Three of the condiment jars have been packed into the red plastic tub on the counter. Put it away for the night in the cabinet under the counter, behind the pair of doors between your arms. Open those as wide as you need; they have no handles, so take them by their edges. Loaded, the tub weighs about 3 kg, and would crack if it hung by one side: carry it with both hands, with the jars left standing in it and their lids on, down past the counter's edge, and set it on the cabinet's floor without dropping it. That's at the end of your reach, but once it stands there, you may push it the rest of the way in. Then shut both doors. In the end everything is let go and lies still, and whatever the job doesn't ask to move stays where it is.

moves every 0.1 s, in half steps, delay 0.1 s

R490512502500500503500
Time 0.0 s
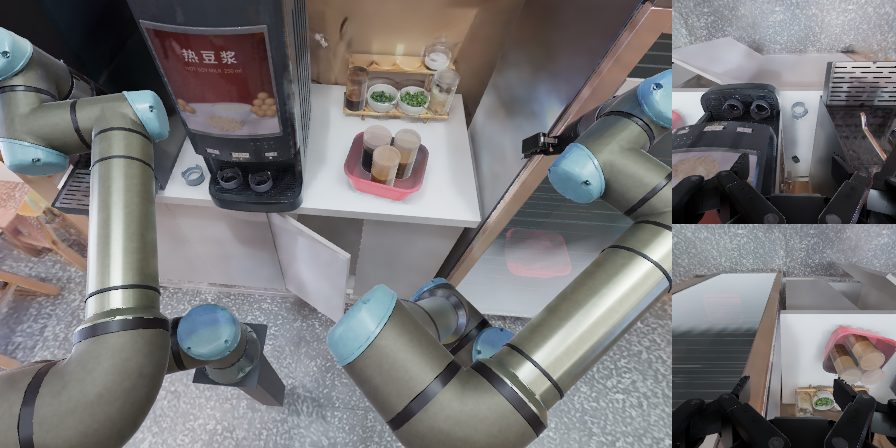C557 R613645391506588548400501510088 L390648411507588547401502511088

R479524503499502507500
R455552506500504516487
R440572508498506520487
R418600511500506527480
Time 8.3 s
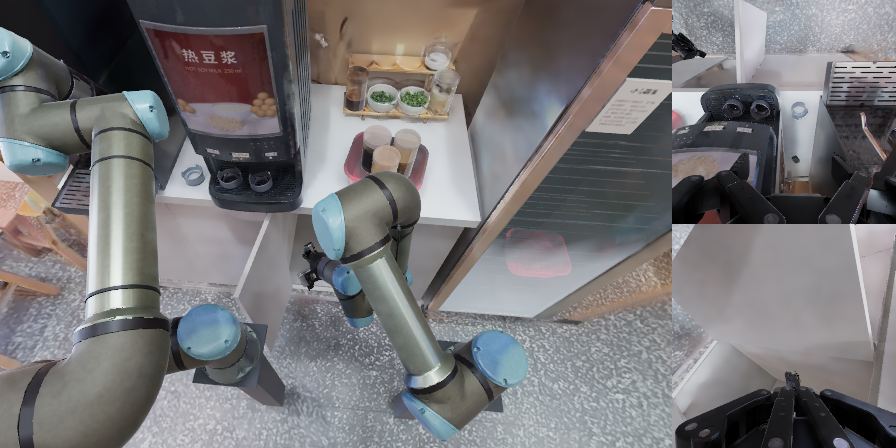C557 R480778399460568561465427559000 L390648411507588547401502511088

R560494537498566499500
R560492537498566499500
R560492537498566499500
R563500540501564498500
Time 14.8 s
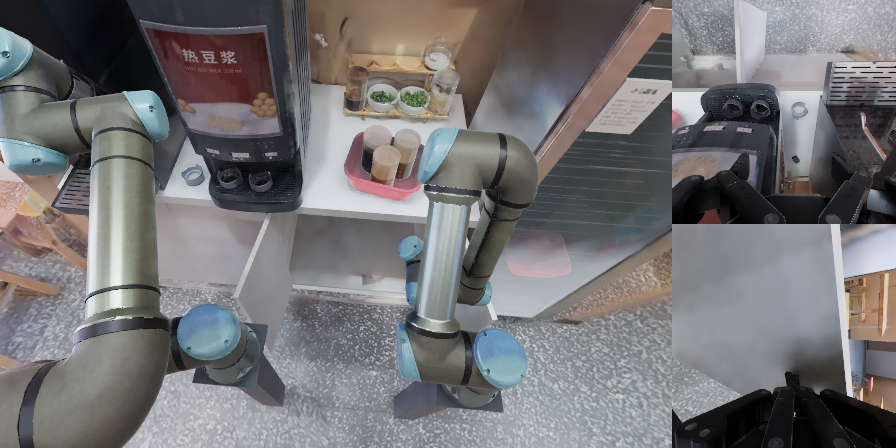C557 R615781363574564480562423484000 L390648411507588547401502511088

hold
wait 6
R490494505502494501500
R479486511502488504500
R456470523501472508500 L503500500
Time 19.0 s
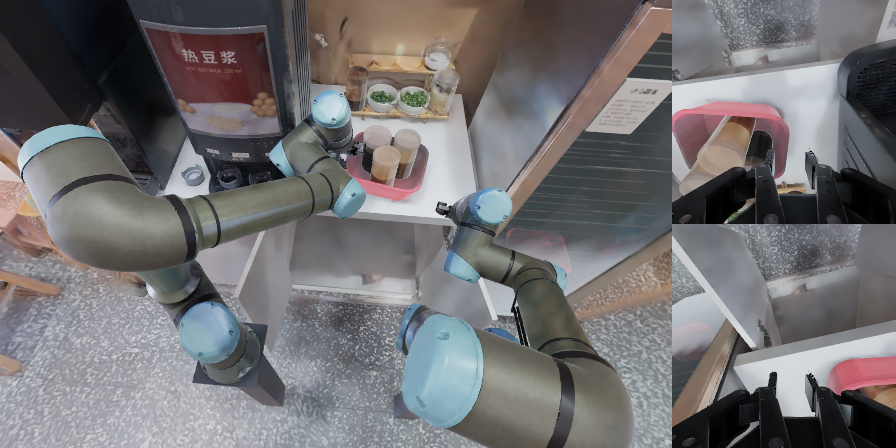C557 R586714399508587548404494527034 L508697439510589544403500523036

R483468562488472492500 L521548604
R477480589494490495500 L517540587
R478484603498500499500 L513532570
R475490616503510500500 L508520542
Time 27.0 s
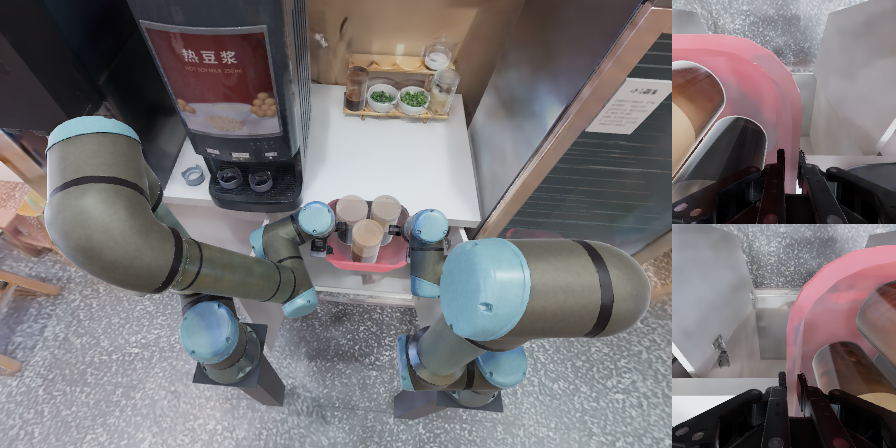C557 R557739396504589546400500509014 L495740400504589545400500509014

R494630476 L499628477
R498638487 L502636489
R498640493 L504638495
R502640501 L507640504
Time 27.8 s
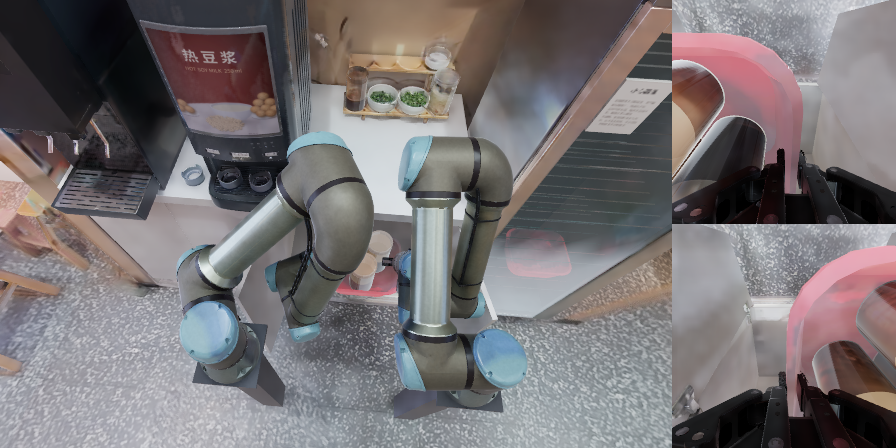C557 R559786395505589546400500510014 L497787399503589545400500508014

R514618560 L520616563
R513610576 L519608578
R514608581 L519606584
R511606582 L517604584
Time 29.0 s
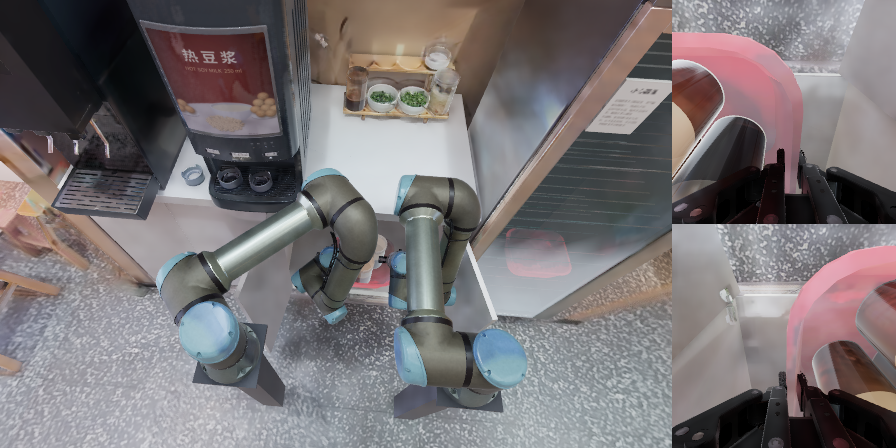C557 R565848426504589546400500510014 L503849430503589545400500508014

R487644494 L493640496
R486640495 L493638496
R484640494 L491638495
R483636495499496502490 L490634496
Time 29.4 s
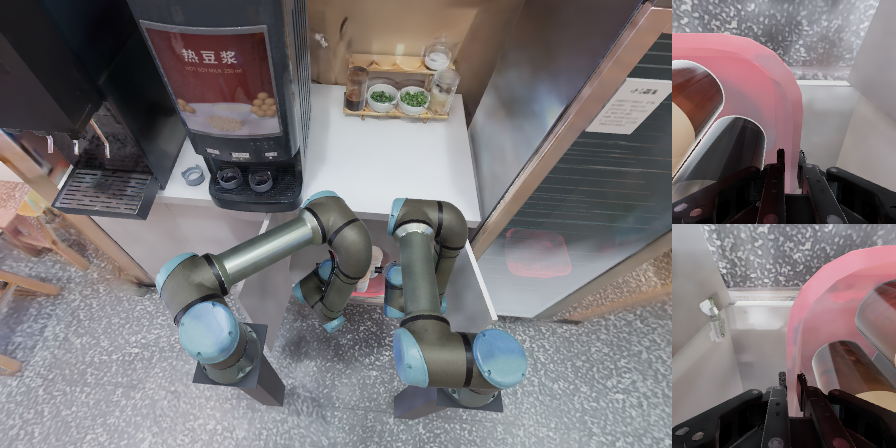C557 R563873426504589546400500510014 L501874430503589545400500508014

R483634495 L488632495498498499490
R480628498499494502490 L486626495
R479626500 L484624497
R481614510497494500490 L488612505500496500490
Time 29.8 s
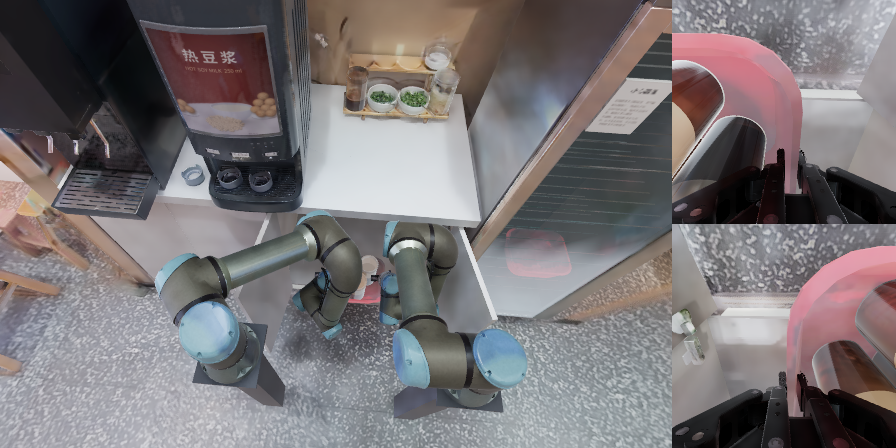C557 R561896427504589546400500508014 L499897430503589545400500507014

R483606517497494500490 L489604512
R489590530499494502490 L494588524500494500490
R491584537499494502490 L498580533
R496568547499494502490 L504564541498494499490
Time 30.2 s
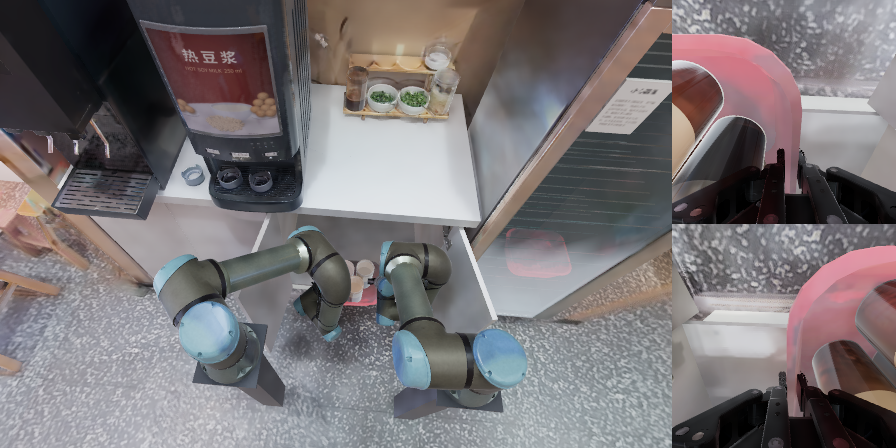C557 R560914432503589546400500505014 L498915433502589546400500504014

R499558552499492502490 L507556546
R500500500500500500490 L500500500500500500490
R500500500 L500500500500500500488
R498470453497504500489 L517502520500500500490
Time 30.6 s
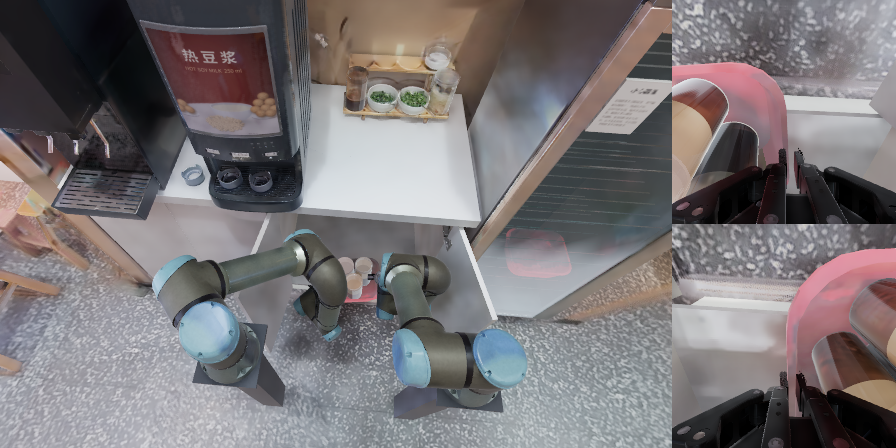C557 R561920441501588547400500503010 L498917435502588547400500504006

R493474451497504500491 L500508506
R492468461500502500491 L496506502
R499488486500500500491 L492506493
R497492482 L492506493
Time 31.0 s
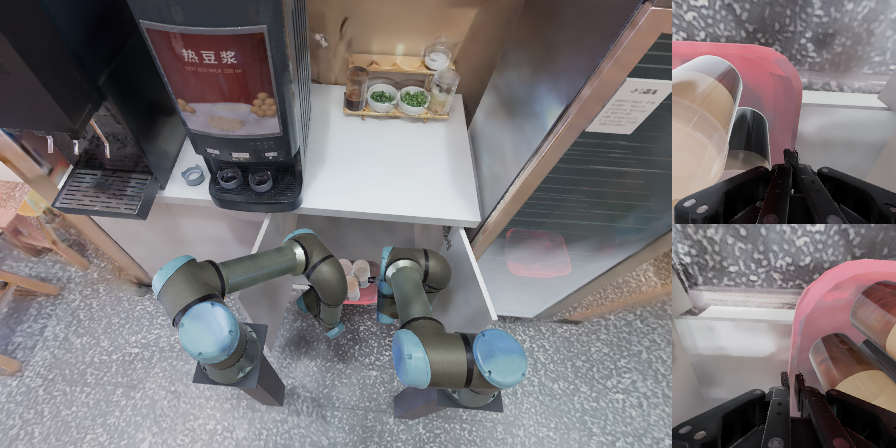C557 R561916434502589546400500504009 L500917437502588547400500504001

R498496493 L492506493
L492506493
L494506495
L494504495
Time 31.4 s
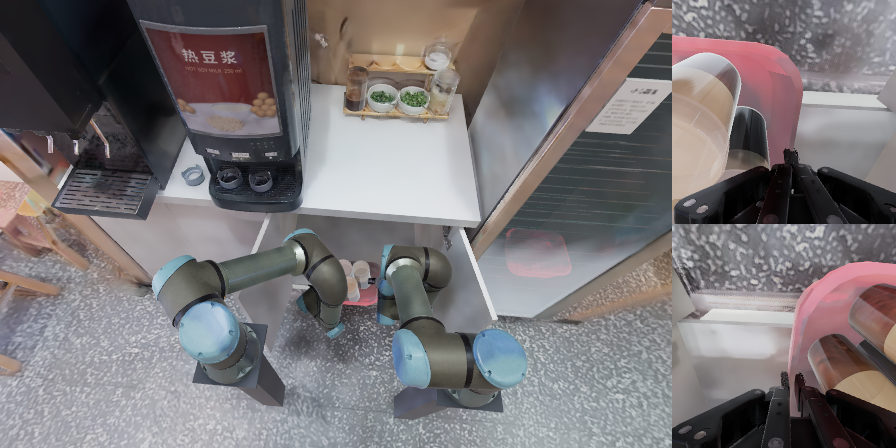C557 R561915433502589546400500504009 L500917437502589546400500504001

L494502498
hold
hold
hold
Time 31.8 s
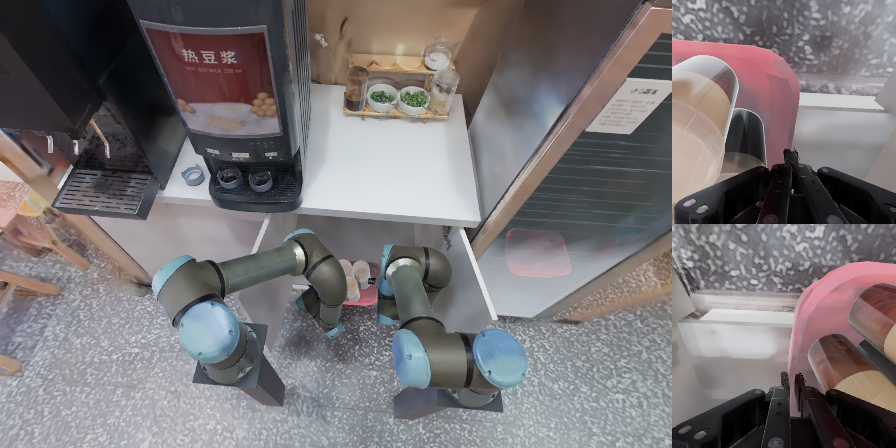C557 R561915433502589546400500504009 L499918436501589546400500504001

hold
R501504498
R501504498
R503506500
R503506497
R503508497
R503508497
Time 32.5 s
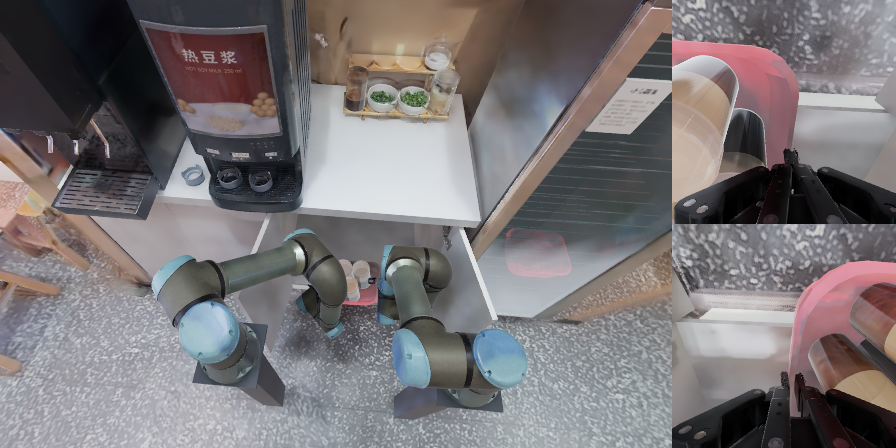C557 R561916433502589546400500504009 L499917436501589546400500504001

R503508497
R503508497
R503508497
R503506497
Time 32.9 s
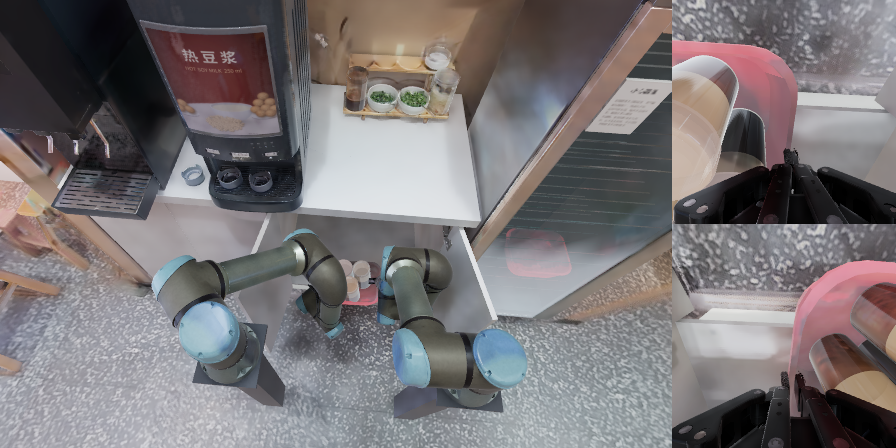C557 R561916434502589546400500504009 L499917436501589546400500504001

R503506497
R501506498
R504508498
R504508498
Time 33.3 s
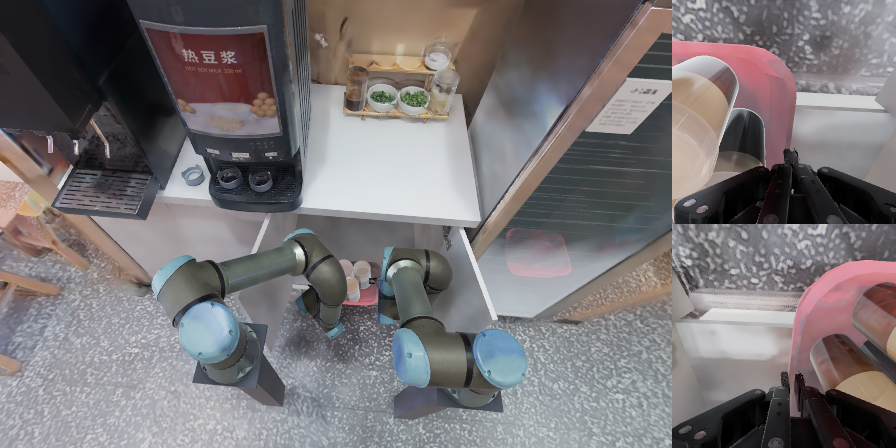C557 R562917434502589546400500504009 L499917436501589546400500504001

R503508497
R504506498
R504506498
R504506498
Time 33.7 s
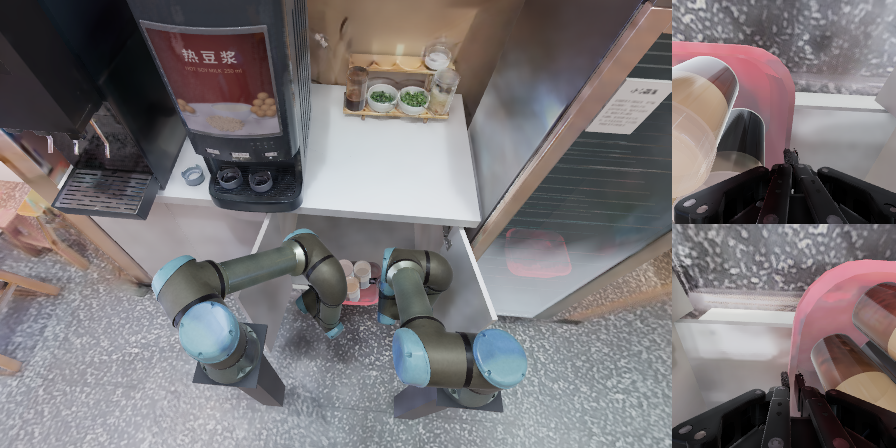C557 R562918434502589546400500504009 L499917436501589546400500504001

R503506500
R503506500
R504506501
R503506500
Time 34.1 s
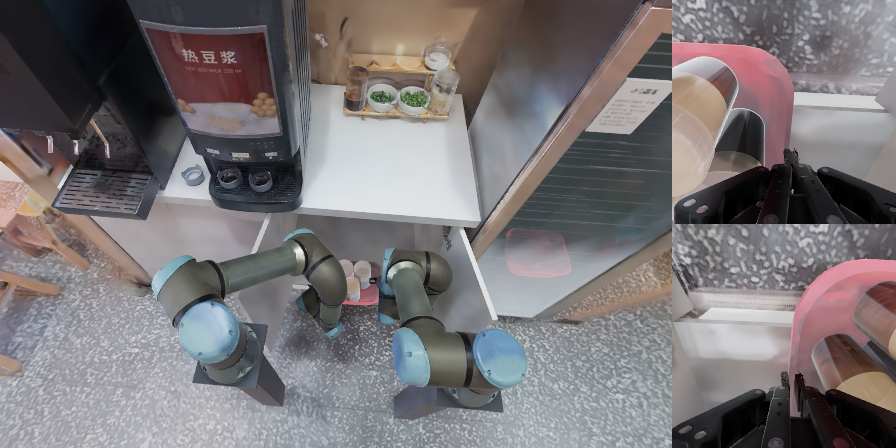C557 R562919435502589546400500504009 L499917436501589546400500504001

R504506501
R503506500
R504506501
R503506500498498499491
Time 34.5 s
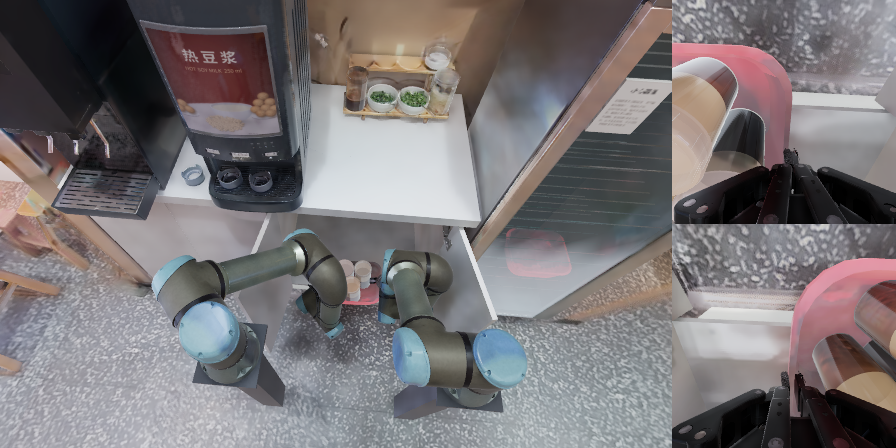C557 R563919435502589546400500504009 L499917436501589546400500504001

R503506503
R503504503
R503504503
R503504500
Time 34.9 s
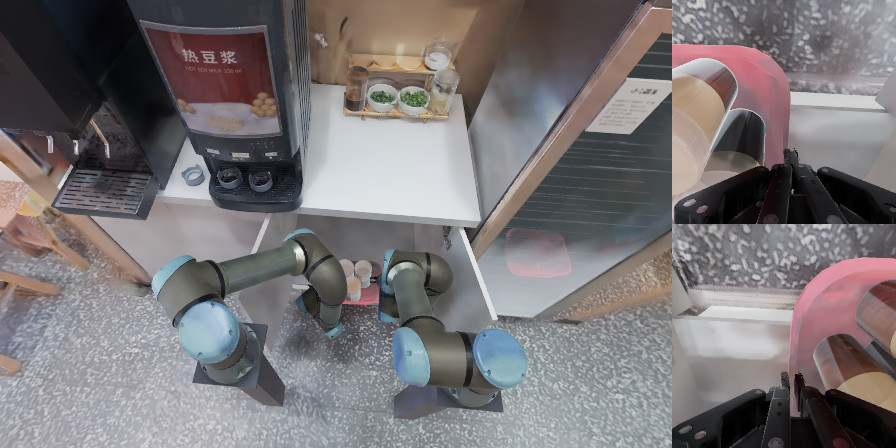C557 R563920436502589545400500503009 L499917436501589546400500504001

R503504503
R504504501
R503504503500498500492
R504504501
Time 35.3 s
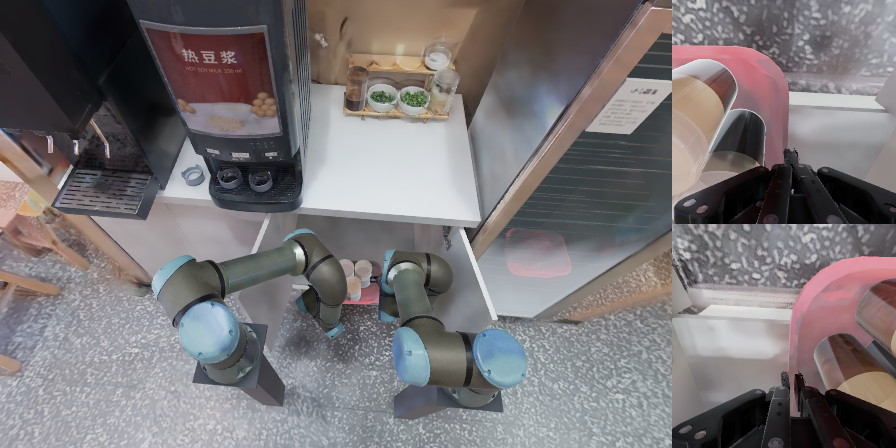C557 R563920437501589545400500503009 L499917436501589546400500504001

R500500500
R500500500
hold
hold
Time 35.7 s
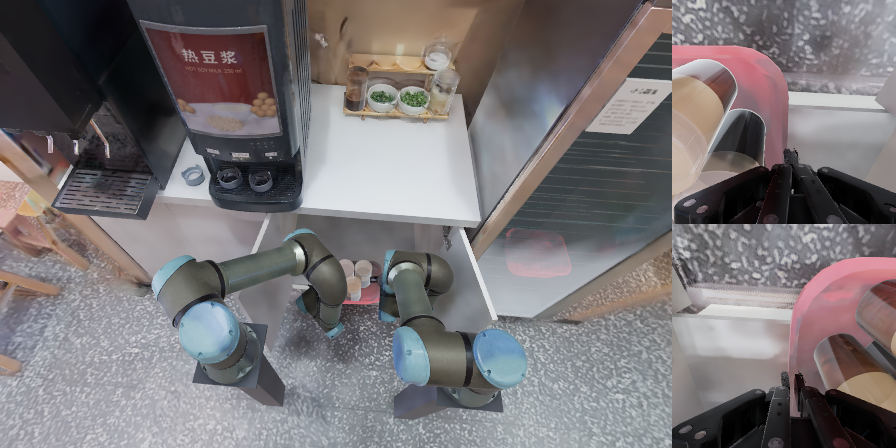C557 R563920437501589545400500502009 L499917436501589546400500504001

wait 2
R500500503
R502502504
R503504508500498500492
R505508510500496500492
R506510511
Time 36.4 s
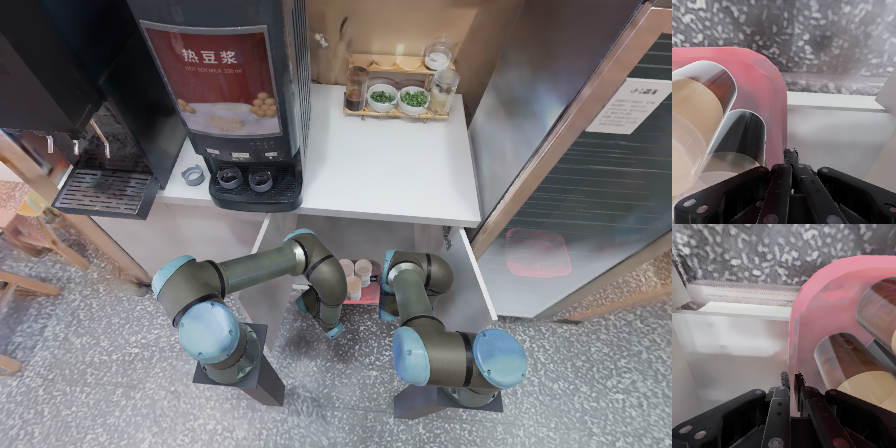C557 R563920439501589546400500502009 L499917436501589546400500504001

R506512511500496500492
R508510509
R508512509500496500492
R508510507
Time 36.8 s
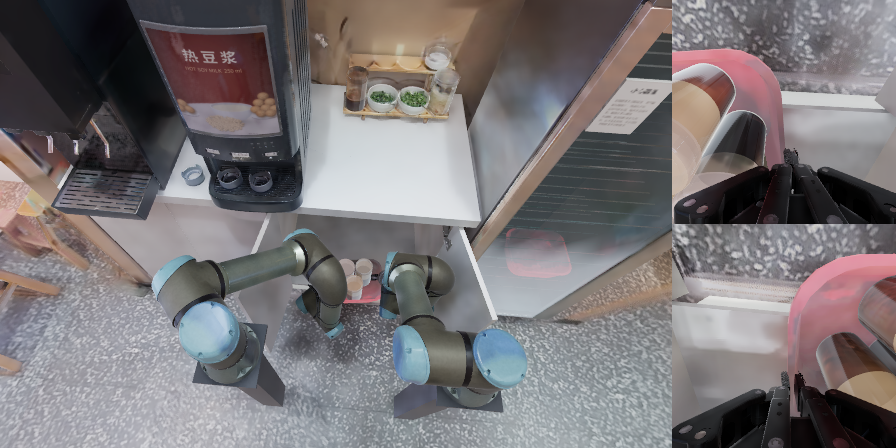C557 R564922441500589546400500499009 L499917436501589546400500504001

R506510505501496498492
R504508501
R504508498
R503508497
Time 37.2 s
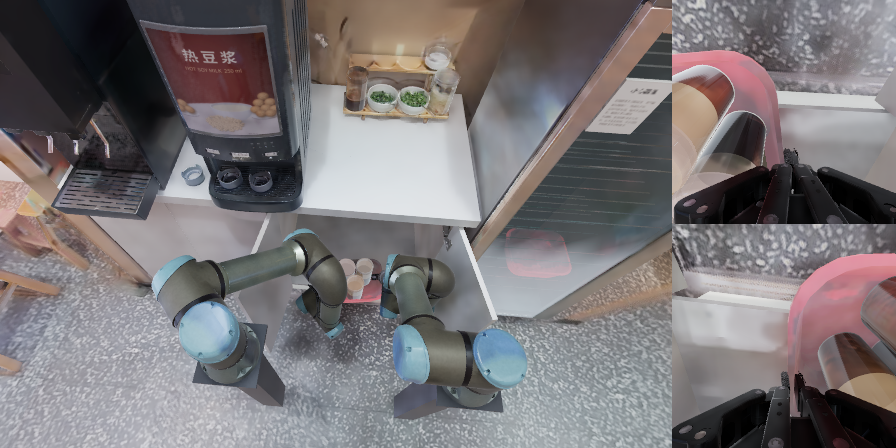C557 R565923443499589546400501497009 L499917436501589546400500504001

R503508497
R503508497
R503508497
R501506496
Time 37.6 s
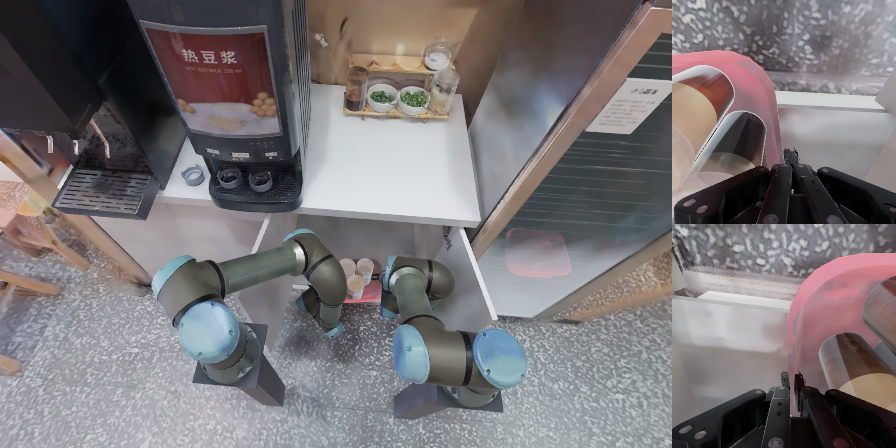C557 R565924443499588547400501497009 L499917436501589546400500504001

R502506494
R502506491
R502506491
R502506491
R502506491
R502506491
R500500500
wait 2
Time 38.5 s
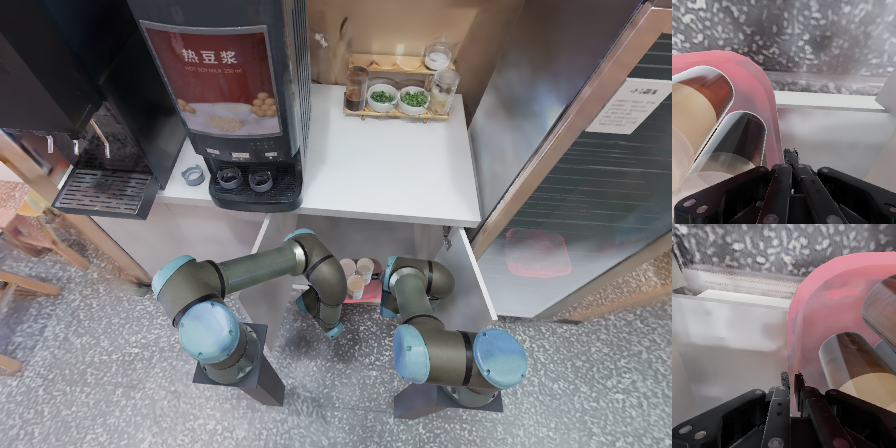C557 R565924444499588547400501497009 L499917436501589546400500504001

hold
hold
R500500500502500501514
hold
